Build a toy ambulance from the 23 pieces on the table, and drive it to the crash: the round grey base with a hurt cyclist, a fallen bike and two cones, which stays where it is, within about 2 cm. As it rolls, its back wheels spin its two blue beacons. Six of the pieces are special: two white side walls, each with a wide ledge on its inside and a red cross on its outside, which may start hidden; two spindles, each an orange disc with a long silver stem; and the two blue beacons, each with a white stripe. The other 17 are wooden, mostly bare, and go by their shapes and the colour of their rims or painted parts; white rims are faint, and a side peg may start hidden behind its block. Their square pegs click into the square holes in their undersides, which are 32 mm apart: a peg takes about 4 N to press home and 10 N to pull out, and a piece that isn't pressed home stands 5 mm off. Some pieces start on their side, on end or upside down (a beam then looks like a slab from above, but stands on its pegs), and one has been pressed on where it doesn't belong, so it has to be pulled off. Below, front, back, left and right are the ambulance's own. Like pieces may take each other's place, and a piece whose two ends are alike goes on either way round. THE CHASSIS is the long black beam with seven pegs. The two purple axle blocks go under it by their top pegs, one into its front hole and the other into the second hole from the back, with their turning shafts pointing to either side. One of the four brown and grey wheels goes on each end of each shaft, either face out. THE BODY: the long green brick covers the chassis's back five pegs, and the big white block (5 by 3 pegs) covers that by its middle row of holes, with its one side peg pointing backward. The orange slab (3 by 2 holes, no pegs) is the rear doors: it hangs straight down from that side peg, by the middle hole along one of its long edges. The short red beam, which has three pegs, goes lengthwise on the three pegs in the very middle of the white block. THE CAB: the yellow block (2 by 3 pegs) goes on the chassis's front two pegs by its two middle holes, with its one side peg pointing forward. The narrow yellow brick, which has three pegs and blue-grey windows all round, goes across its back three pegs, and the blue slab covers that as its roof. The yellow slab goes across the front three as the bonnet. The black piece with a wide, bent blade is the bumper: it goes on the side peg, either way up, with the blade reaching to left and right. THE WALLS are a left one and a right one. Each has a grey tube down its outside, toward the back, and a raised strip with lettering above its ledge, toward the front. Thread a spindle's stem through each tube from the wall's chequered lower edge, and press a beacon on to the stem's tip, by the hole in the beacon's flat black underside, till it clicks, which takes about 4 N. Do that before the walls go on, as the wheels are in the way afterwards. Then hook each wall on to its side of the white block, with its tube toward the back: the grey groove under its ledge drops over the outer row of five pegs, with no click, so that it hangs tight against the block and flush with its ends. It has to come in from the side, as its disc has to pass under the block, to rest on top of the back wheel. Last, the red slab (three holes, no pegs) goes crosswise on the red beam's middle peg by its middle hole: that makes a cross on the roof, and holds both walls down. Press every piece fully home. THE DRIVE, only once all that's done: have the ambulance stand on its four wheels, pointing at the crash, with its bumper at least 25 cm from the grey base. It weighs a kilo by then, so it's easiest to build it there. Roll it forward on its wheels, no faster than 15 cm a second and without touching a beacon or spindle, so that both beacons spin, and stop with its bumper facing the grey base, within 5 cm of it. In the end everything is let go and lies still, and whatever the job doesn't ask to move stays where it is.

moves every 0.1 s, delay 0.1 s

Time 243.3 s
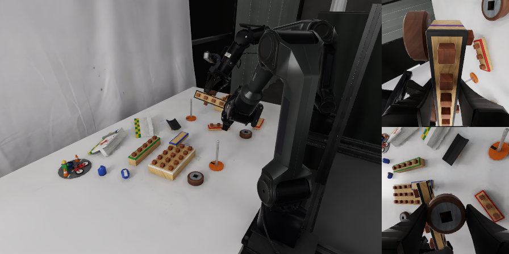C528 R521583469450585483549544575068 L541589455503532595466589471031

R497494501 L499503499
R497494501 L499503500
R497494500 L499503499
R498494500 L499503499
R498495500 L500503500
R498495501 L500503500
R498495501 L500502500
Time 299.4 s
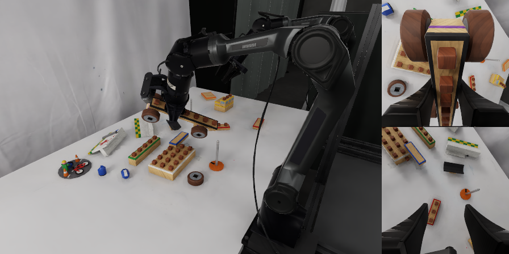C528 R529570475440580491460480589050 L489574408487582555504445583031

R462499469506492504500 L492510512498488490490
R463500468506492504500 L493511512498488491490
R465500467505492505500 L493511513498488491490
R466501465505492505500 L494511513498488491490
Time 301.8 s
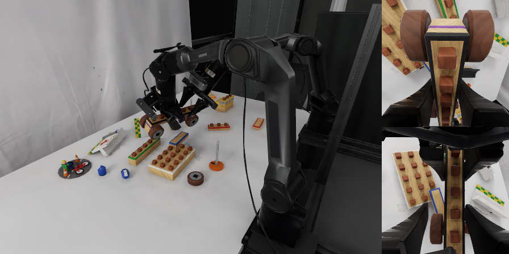C528 R498586435440579485437466570050 L483589428496589546437462568031

R494491495500499504500
R494492495500499504500
R495493496500499504500
R497496497
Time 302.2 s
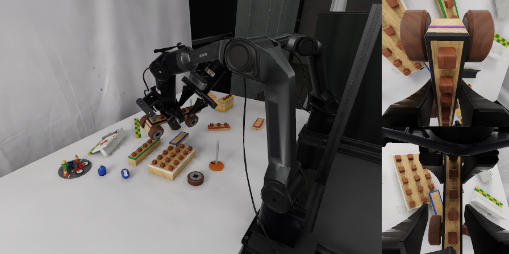C528 R496585434438577484438464569050 L483589428495589545438462569031

R498498499
hold
hold
hold
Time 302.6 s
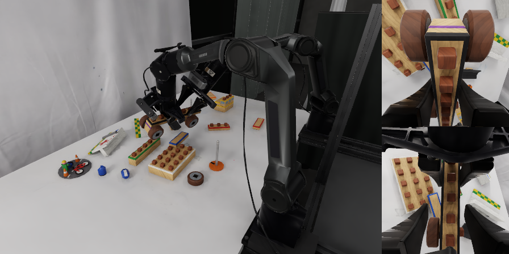C528 R496584434437576484438463569050 L483590428495590544438463569031

R495505500
R490510499
R486512499501501500500
R486512500
R488510501
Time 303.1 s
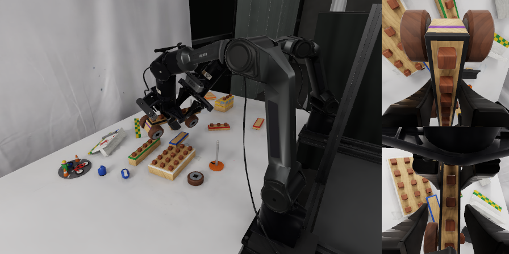C528 R492588434437576485438463569050 L483590428495590544438463569031

R493505500
R495505500
R495504500
R494506500
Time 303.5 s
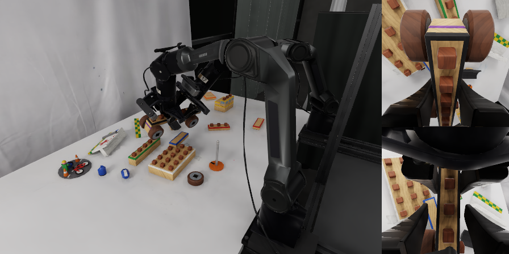C528 R490590433437576485438462569050 L483590428495590544438463569031

R494507499
R494507499
R496504500
R498501500
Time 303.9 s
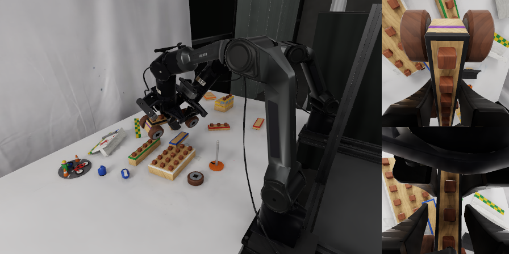C528 R488592433437577485438463569050 L483590428495590544438463569031

hold
hold
hold
R499499500500501501460
R499500500500500501460
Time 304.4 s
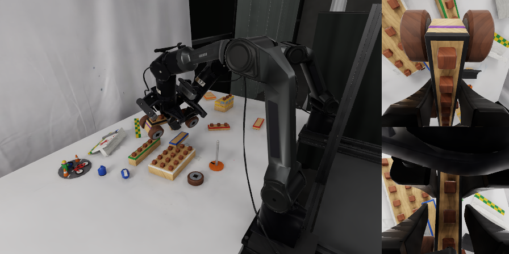C528 R488592433437576485438463569043 L483590428495590544438463569031

R500500500500500500464
R501501499500500500470
R501501499500500500470
R500501499500500500470
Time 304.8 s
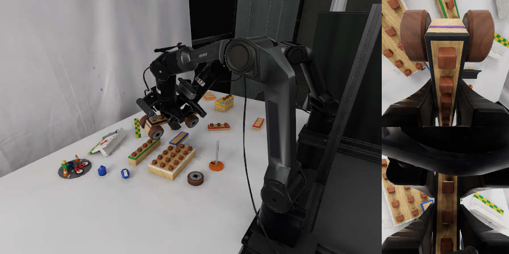C528 R488592433437576486439462570031 L483590428495590544438463569031

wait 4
L500500500500500500519
L500500501500500500519
L500500500500500500516
R500498500
R499495501
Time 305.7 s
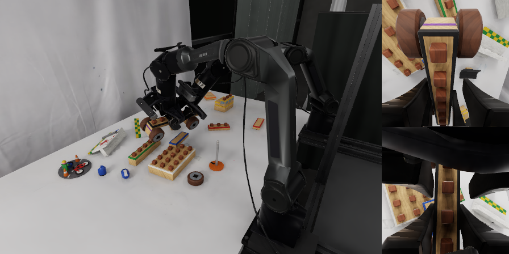C528 R488594433438577486438463569031 L483589428495590544438463569048

R499494501
R500495501
R499495501 L499488493500499501500
R499495501 L497475486
R500496501 L497467476500500502500
R500497501 L497464468499501503500
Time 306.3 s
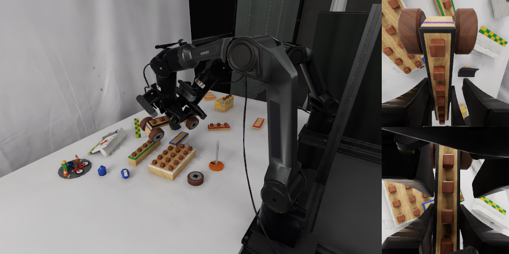C528 R488593433437576486439462569031 L483584426495589545438462569048

R500498501 L497470468498502504500
L498484463495508507500
L499495457492513509500
L500502463492512507500
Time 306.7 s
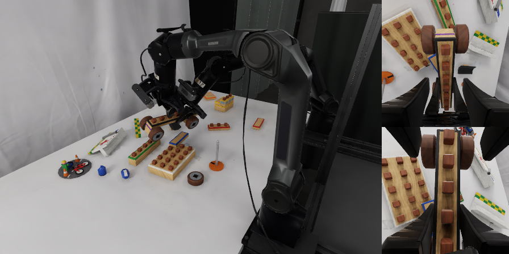C528 R488593433437576486439462569031 L482576416491589544445459572048

R502495512507497503490 L503508465491515507521
R503491523513494507490 L506510466491517508521
R505489530518491510490 L508512465490521509511
R506488531520490511490 L508512466489522509500
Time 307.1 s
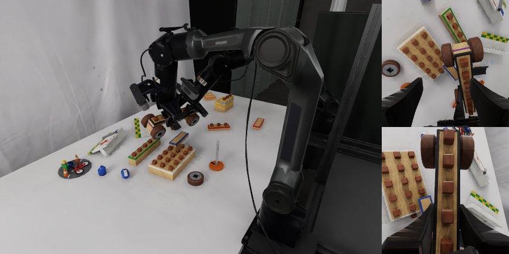C528 R489590438434574490438453562031 L484578406491592538462461584069

R508489527520489510490 L508512469490522508500
R510490524520488510490 L509513471490522507500
R511491521520488509490 L510514474490523507500
R512491519520487509490 L511514476490523506500
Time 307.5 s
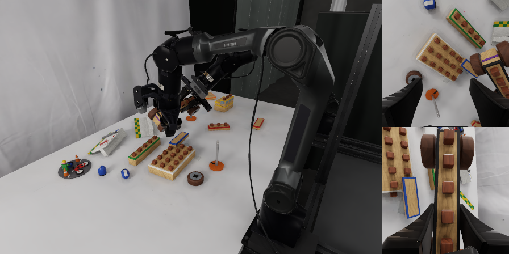C528 R492587446428569495437437545031 L486581399491594533483466593069

R514492517520487509490 L511514479490524506500
R515492515520487509490 L511514482491524506500
R516493513520486508490 L511514484491524505500
R516494512519486508490 L511515486492524505500
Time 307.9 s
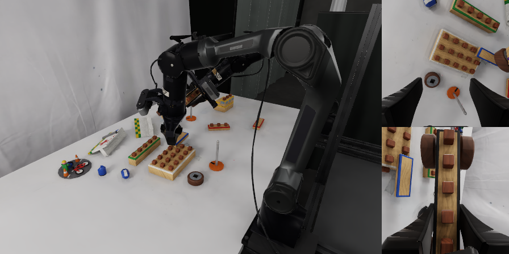C528 R498583452422562499439423518031 L490585393494597525512476596069

R518495510519485508490 L510515488492524505500
R519496509519485508490 L511515490492525505500
R521497506519485507490 L510515492492525504500
R522498504518485507490 L510515494493525504500
